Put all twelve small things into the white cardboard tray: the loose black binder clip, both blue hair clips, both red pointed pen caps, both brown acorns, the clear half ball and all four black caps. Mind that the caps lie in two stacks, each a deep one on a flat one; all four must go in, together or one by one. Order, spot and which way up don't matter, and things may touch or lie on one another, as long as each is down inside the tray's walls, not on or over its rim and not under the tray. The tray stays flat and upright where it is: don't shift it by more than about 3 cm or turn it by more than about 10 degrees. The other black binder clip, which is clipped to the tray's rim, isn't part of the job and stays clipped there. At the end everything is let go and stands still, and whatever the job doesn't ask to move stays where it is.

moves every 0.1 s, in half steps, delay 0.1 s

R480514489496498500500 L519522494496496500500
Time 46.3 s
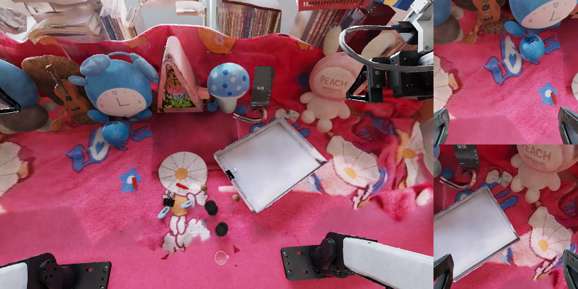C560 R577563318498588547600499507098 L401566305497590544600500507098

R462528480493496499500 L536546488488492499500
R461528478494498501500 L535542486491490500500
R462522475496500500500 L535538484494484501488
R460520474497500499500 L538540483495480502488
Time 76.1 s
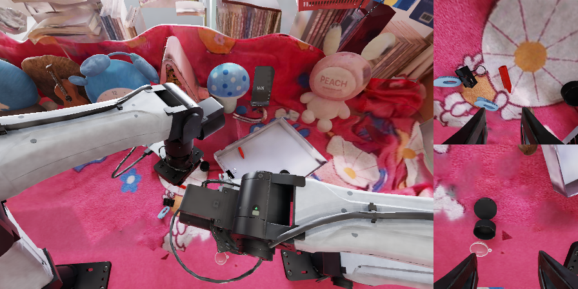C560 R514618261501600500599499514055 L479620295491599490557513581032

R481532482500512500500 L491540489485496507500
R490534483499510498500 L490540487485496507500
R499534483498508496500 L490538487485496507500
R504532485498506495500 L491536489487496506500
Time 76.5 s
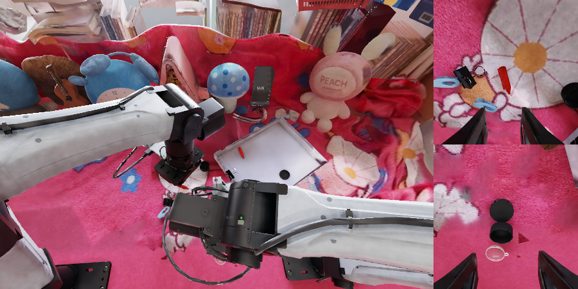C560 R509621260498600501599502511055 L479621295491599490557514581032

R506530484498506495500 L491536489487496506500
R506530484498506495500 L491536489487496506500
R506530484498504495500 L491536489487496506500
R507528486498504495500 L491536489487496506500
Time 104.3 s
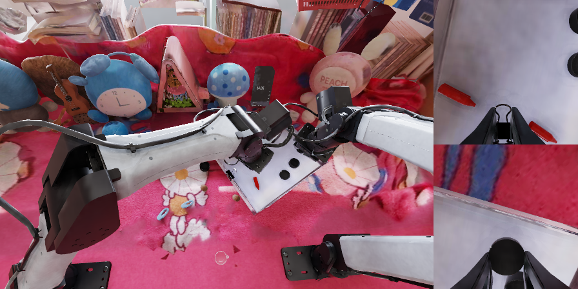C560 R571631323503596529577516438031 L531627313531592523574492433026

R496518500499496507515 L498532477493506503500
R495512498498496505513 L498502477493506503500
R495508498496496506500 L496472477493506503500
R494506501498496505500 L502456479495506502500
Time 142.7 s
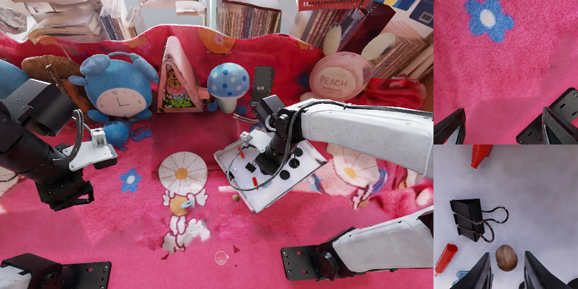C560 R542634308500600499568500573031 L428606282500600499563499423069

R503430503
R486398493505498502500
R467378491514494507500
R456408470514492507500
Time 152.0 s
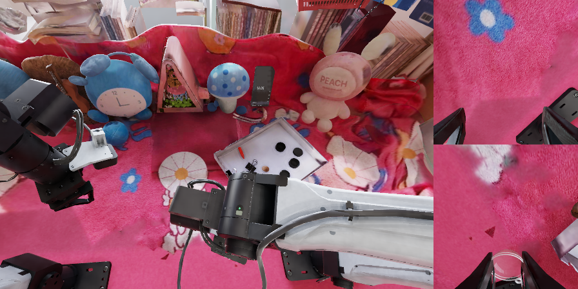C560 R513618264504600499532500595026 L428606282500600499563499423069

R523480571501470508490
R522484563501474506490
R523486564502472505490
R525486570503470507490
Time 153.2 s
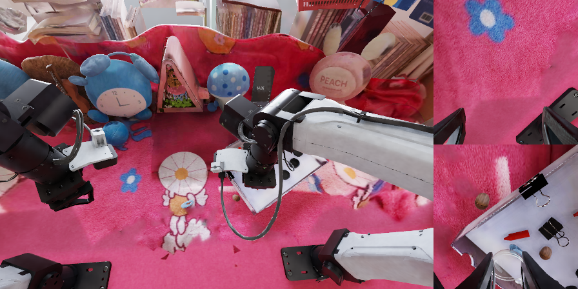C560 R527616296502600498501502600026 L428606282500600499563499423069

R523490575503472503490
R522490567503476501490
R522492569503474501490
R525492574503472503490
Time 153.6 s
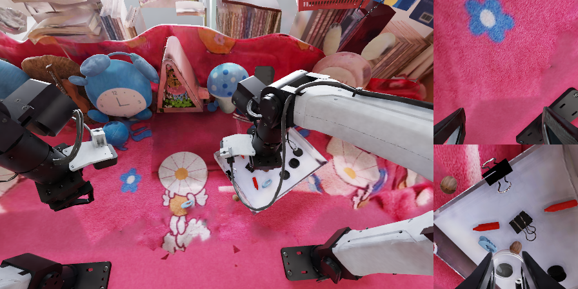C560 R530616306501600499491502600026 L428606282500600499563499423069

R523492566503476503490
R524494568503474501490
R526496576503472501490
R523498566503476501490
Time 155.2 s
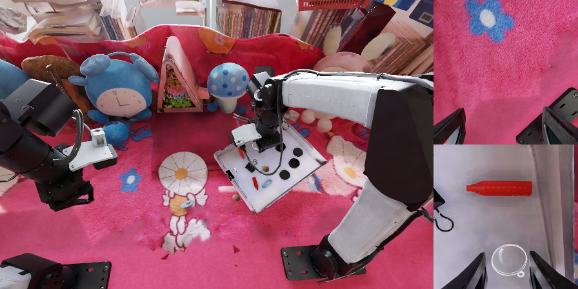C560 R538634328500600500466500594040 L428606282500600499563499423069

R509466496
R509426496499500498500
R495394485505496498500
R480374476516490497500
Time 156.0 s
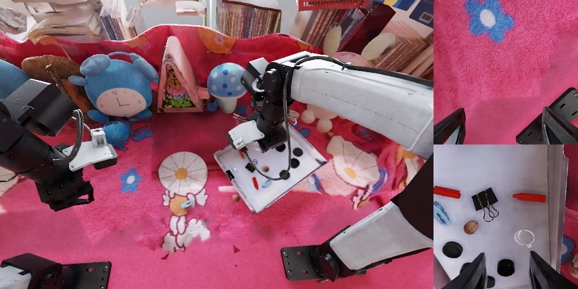C560 R533616316505600501456501590040 L428606282500600499563499423069

R484490422506498493505
R486488436506500495500
R486484436508500494500
R484486430508500494500
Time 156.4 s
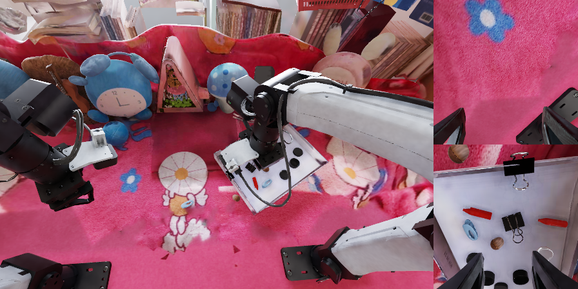C560 R529616305508600503451502587044 L428606282500600499563499423069

R490488445506502495500
R489490448507504497500
R487492442507502497500
R478504431507498497500
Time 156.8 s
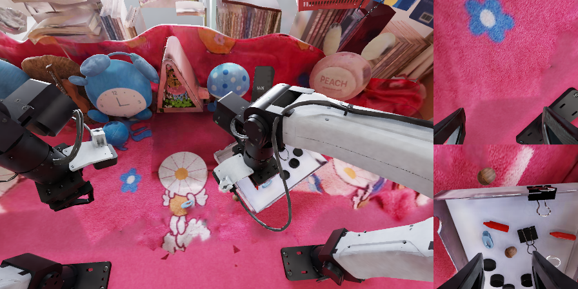C560 R525616294512599505447502585044 L428606282500600499563499423069

R475512439507500497500
R484512459507504497500
R486518480508506499500
R487526495506506499500
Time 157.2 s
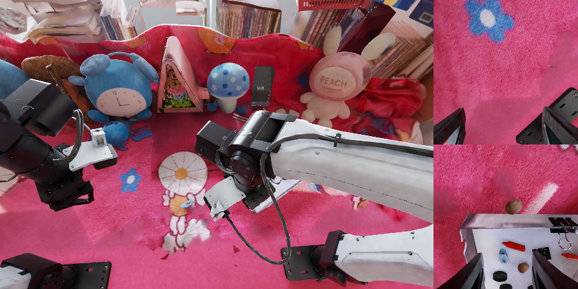C560 R521618286513599507443502582044 L428606282500600499563499423069

R490530498505504498500
R493530499502504495500
R495524498
R495520498503502497500
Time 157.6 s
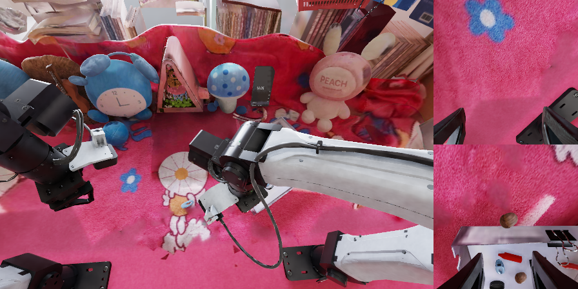C560 R519622286514599508443502582044 L428606282500600499563499423069

R495518498
R497520497
R499520498
R501516497
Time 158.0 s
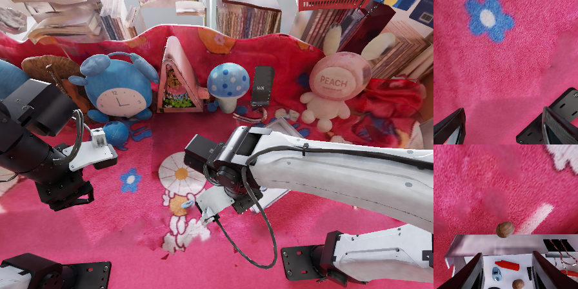C560 R517625286514599508443501582044 L428606282500600499563499423069

R503512497
R504508498
R504506498
R504506498
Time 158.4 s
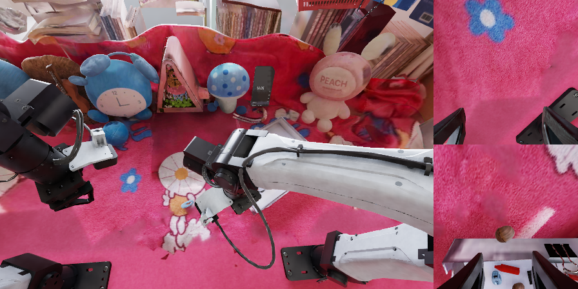C560 R517625285514599508443501582044 L428606282500600499563499423069

R504506498
R504504498
R504504498
R504504498
R504504498
R504504498
R504504498
R502504499
hold
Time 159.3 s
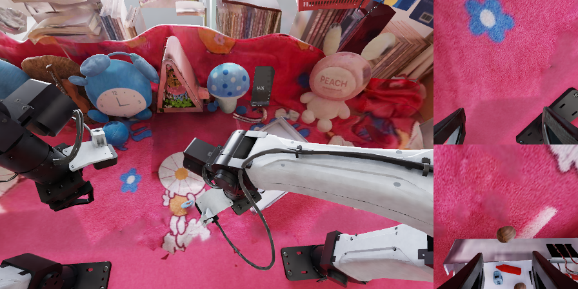C560 R517626285515599509444501583044 L428606282500600499563499423069

hold
hold
hold
R505516502505498491500
R510528502510498484500
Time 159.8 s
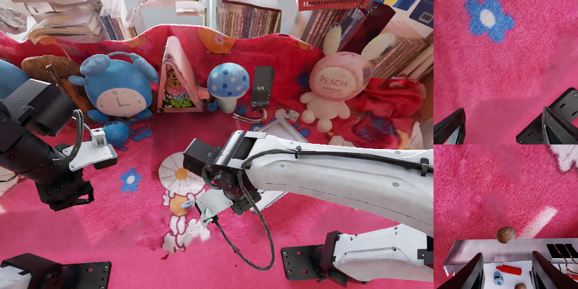C560 R517626285515598510444501583044 L428606282500600499563499423069

R512526501510498484500
R508522503508500490500
R502516505506502495500
R502518504
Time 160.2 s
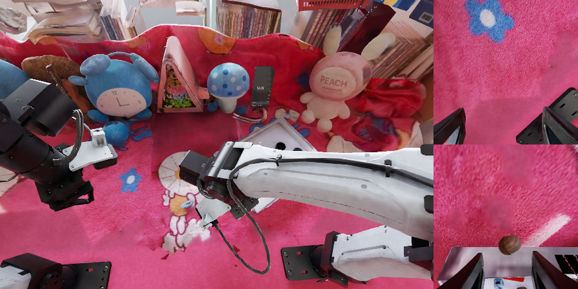C560 R518631285522597514443501582044 L428606282500600499563499423069

R503518503
R501516502
R501516502501500497500
R501516502
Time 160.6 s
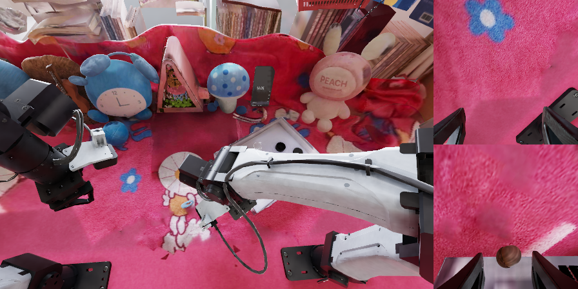C560 R518634285523596514443501582044 L428606282500600499563499423069

R503510501
R502504499
hold
hold
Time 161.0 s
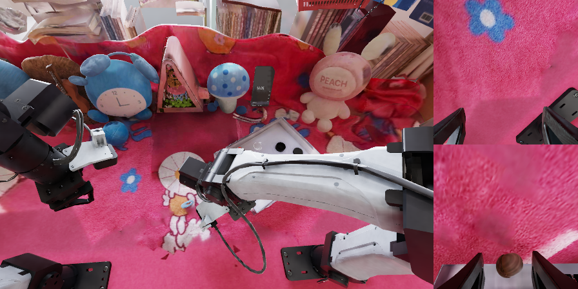C560 R518636285523596514443501582044 L428606282500600499563499423069

hold
R501500502502500499460
R501500502502500499460
R500500500502500499479
R500500500500500500480
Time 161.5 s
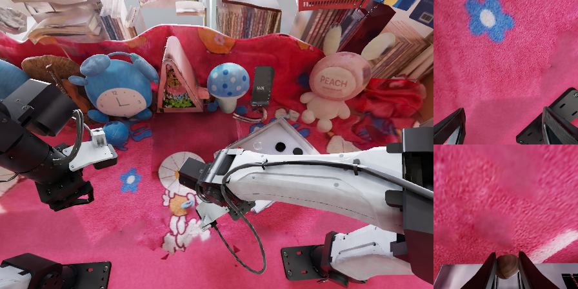C560 R518636285524596515443501582021 L428606282500600499563499423069

R500500500500500500480
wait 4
R501466502
R500434500
R497394512500500509490
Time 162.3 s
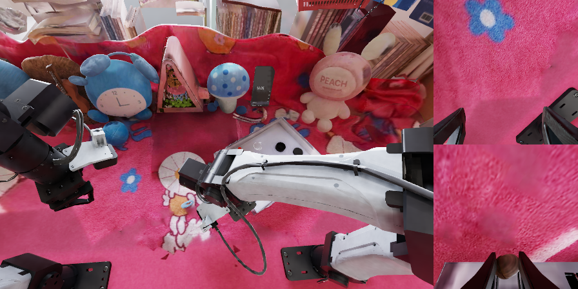C560 R521634284529595513444506582021 L428606282500600499563499423069

R487364525499500522490
R503382540499500527490
R519418553496498526490
R536456552493496519490
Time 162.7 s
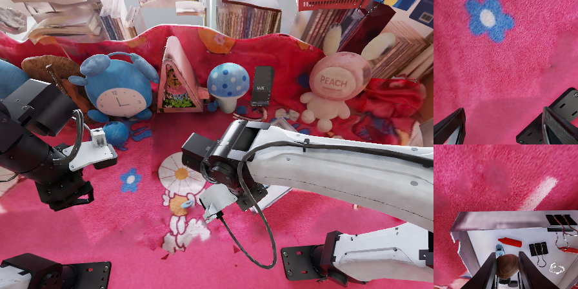C560 R523617290522597513446501584021 L428606282500600499563499423069

R539472548492492517490
R540480545493490519490
R543484542492488517490
R545490541490488516490
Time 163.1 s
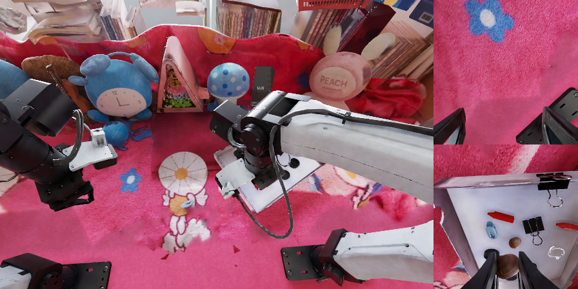C560 R532615299518598509448501585021 L428606282500600499563499423069

R544492539490488516490
R543492542492488517490
R541492543493488519490
R542498545493488519490
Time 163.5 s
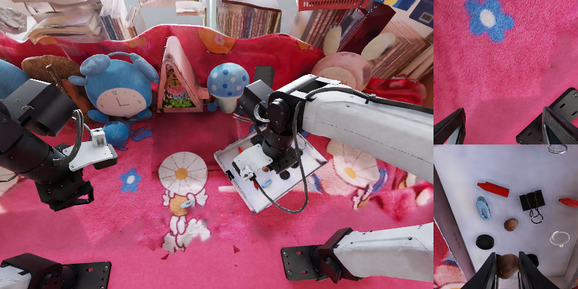C560 R541616306513599505448503585021 L428606282500600499563499423069

R543504546493486519490
R535526543492486517490
R527546540492486517490
R516548526492488517490
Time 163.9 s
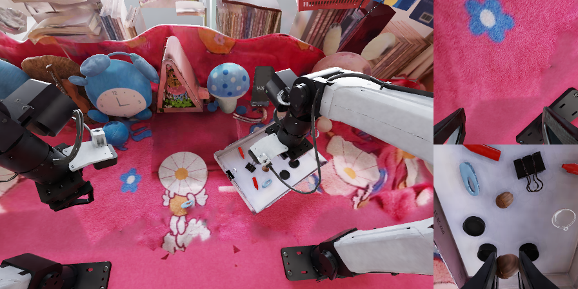C560 R549620315507600504447501585021 L428606282500600499563499423069

R509560505491490513490
R501568497492492510490
R497558493493494508490
R498544490494496507490
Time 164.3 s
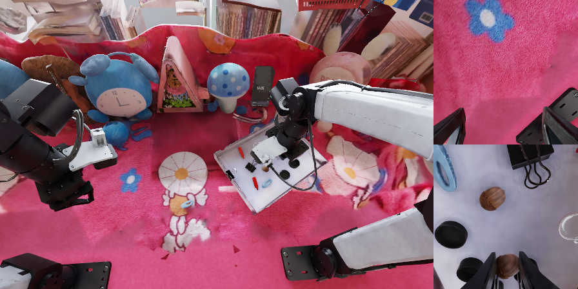C560 R550631316504600501444502583021 L428606282500600499563499423069

R498520495497496508515
R498510496496498506515
R497502497496498506512
R497500499498498505500
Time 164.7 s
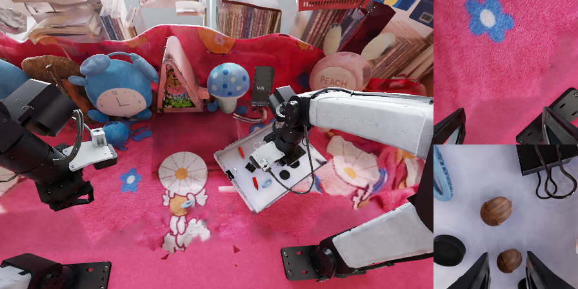C560 R550634316504600500444502583034 L428606282500600499563499423069

R497458499499498507500
R497420499499498507500
R471390500504500509500
R445372505514502511500
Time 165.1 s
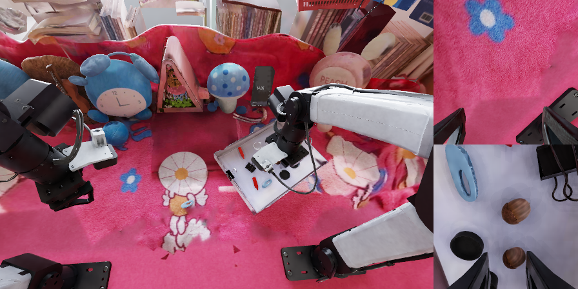C560 R551627313506600494444508582034 L428606282500600499563499423069

R423404491514504511500
R413440478511508510500
R436466481507510510500
R437472478506512508500
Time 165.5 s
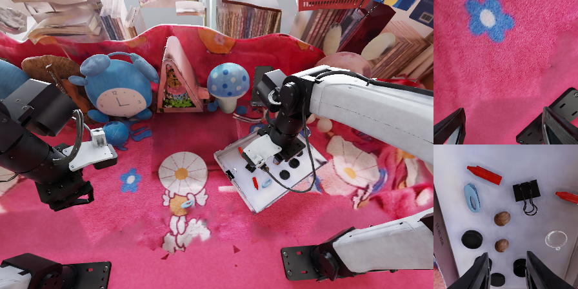C560 R540618309505600498442505581034 L428606282500600499563499423069

R429470475506512508500
R438470480507510510500
R437472478507512510500
R430474472504512509500
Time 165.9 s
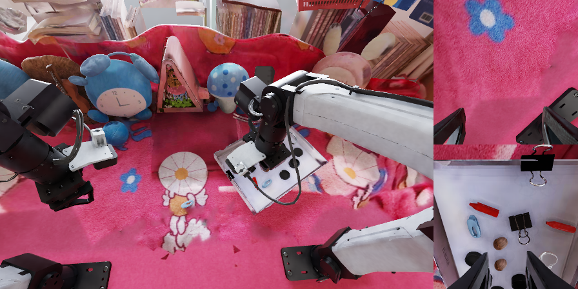C560 R531618305505600498445504583034 L428606282500600499563499423069

R437474478504510509500
R435476477504512509500
R430482472501512508500
R436484474499510507500
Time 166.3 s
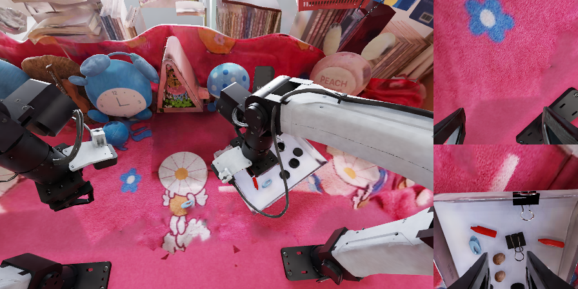C560 R521616300503600501446501584034 L428606282500600499563499423069

R433486473498512505505
R426484468498512505505
R429484469499510507500
R428484467499512507500
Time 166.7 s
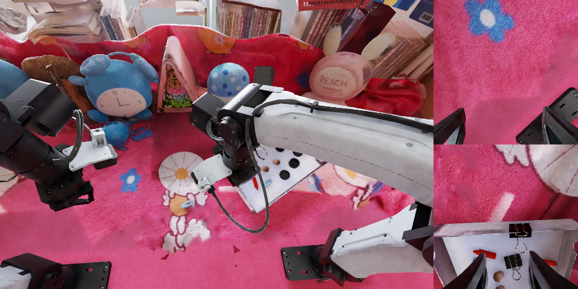C560 R511616294504600501447501585039 L428606282500600499563499423069

R425484466499512507500
R420486464499512507500
R419492462498512505500
R419496462498512505500
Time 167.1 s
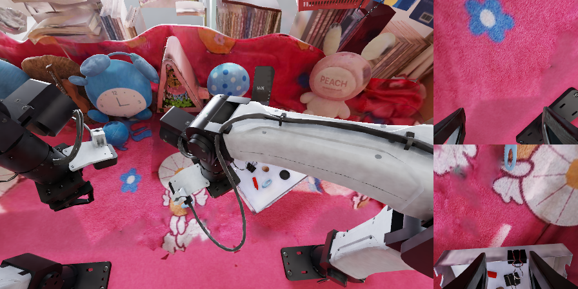C560 R499616288503600502449500586039 L428606282500600499563499423069

R421498461498512505500
R441496472496510506500
R455506483496510506500
R465516490496508506500
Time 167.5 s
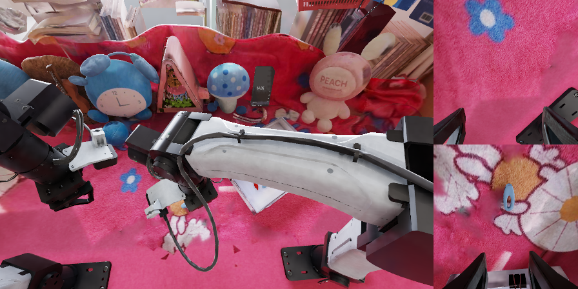C560 R490618283504600502452500588039 L428606282500600499563499423069

R468520488495506504500
R471518489496504506500
R475514489496504506500
R480512489495504504500
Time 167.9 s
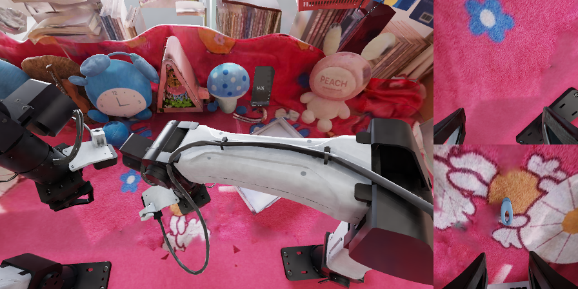C560 R487622283502600502454499589039 L428606282500600499563499423069

R486514489
R486516489
R486514489
R486514489
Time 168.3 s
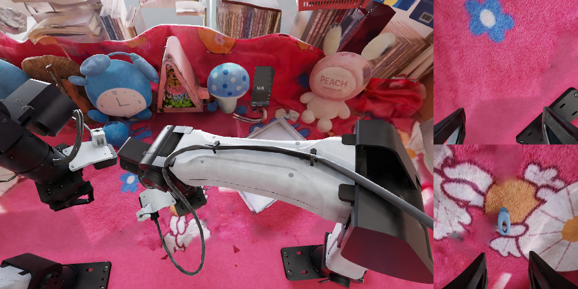C560 R485625282502600502455499589039 L428606282500600499563499423069

R491510489
R493506490
R496502491
R496500491
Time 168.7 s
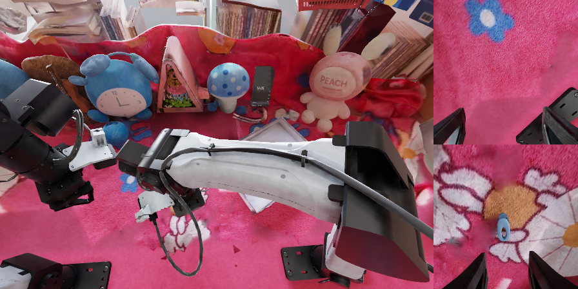C560 R484626282502600502455499589039 L428606282500600499563499423069

R495500489
R496502491
R496500491
R496500491
R496500491
R496502491
R496500491
R496500491
R497500493
R497500493
R497500493
R497500493
R497500493
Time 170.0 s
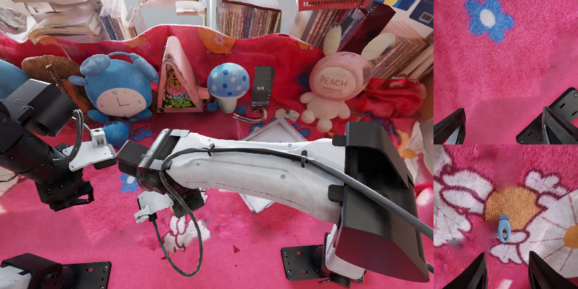C560 R484626282502600501455500589039 L428606282500600499563499423069

R498500495
R498500496
hold
hold
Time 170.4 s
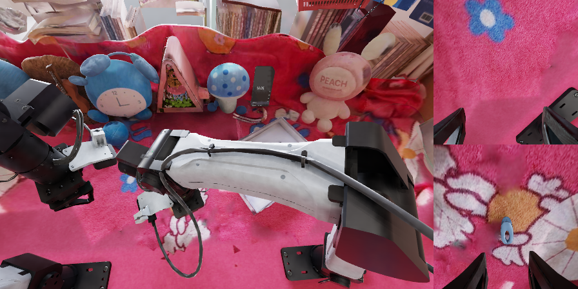C560 R484626281502600500455501589039 L428606282500600499563499423069

hold
hold
R497516499
R495530498
R498530496
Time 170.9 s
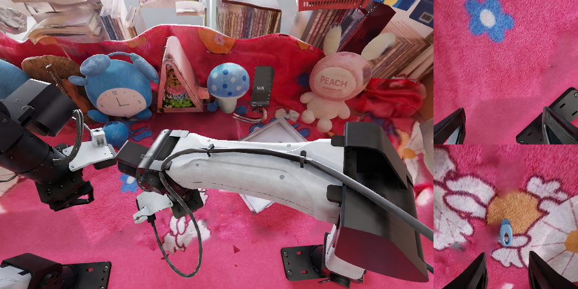C560 R483628281500600500455500589039 L428606282500600499563499423069

R505530496
R503524497
R504522498
R505522498
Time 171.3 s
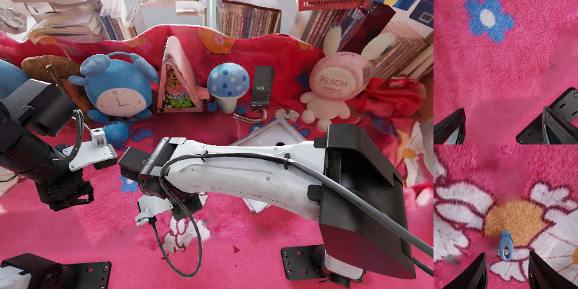C560 R483632281501600500455501589039 L428606282500600499563499423069

R504520498
R504520498
R504520498
R504516498
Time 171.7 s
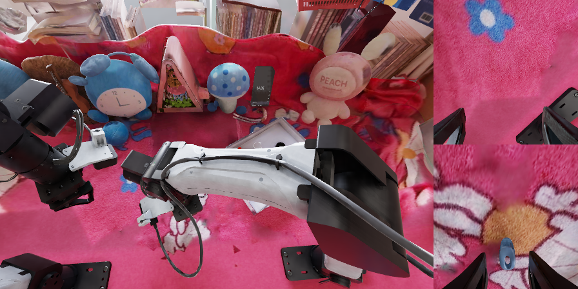C560 R483635281501600500455501589039 L428606282500600499563499423069

R504510498
R502504499
hold
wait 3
R502502499502500499461
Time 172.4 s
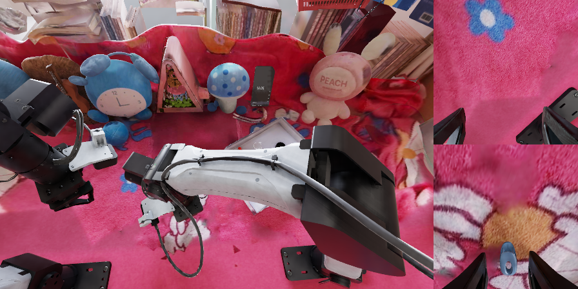C560 R483636281501600500455501589039 L428606282500600499563499423069

R502502499502500499461
R502502499502500499486
R501500502502500499487
R502500504502500499487
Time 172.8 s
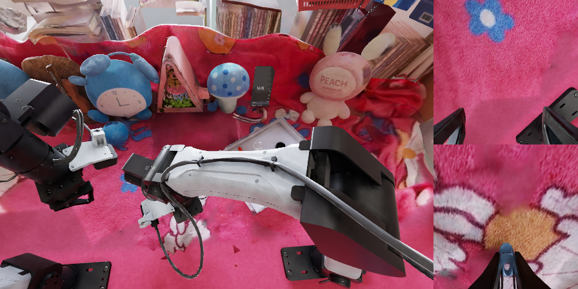C560 R483636280502600500455501589013 L428606282500600499563499423069

R502500504502500499487
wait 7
R501468502
R501436502
R504396514
R497366528506498513490
R514380546506496517490
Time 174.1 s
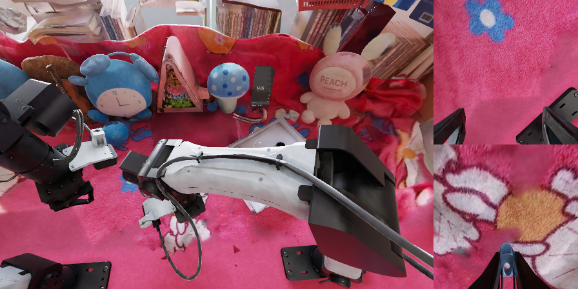C560 R487628279510599497456507589013 L428606282500600499563499423069

R529406564507494521490
R544436568505492515490
R557458562504490509490
R567472555502488505490
